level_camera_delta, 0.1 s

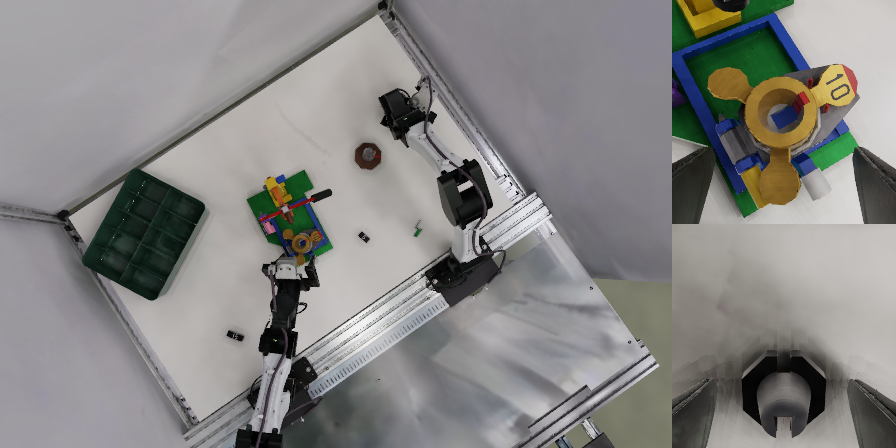R 202 1404 393, 26 87 42, 85 0 -53, 75. L -99 1294 10, 11 38 92, 98 -17 -5, 76. Camera 1425, 0 100 8, 100 0 0

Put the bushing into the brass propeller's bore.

R500500500500500500460 L500500500500500500501
